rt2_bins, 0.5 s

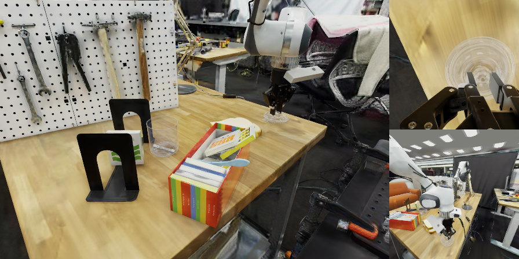R 507 -229 38, 1 -2 -100, 32 95 -2, 25. Camera 132 528 392, 65 -59 -48, -68 -74 -1

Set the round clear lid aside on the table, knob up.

0 169 124 120 129 128 127 255
